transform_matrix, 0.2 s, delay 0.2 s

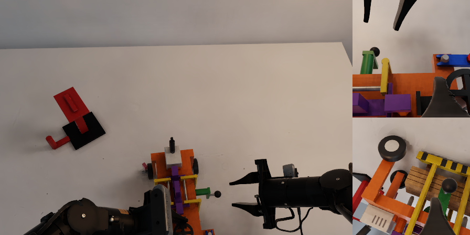R 255 -121 104, 23 71 -67, -93 -6 -37, 40. L 160 10 166, 5 -77 -63, -100 -6 0, 39. Camera 15 26 813, 54 -2 -84, -3 -100 0
right matrix: 0.302 -0.926 0.227 0.255 -0.705 -0.056 0.707 -0.121 -0.642 -0.374 -0.669 0.104; gripper: 0.040
left matrix: 0.033 -0.998 0.047 0.160 -0.633 -0.058 -0.772 0.010 0.774 -0.005 -0.633 0.166; gripper: 0.039

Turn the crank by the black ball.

right matrix: 0.301 -0.926 0.227 0.261 -0.704 -0.056 0.708 -0.104 -0.643 -0.373 -0.669 0.089
left matrix: 0.034 -0.998 0.047 0.160 -0.632 -0.058 -0.773 0.010 0.774 -0.003 -0.633 0.166; gripper: 0.000
